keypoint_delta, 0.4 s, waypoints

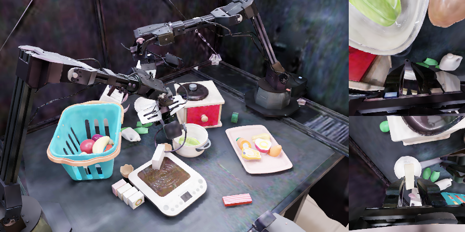R -87 518 886, 11 97 21, 9 21 -97, 24. L -41 584 788, 1 88 47, -90 21 -38, 17. Camera 624, 0 58 81, 100 0 0

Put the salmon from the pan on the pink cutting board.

R502488499498505475494495521 L500503499504501500496503496
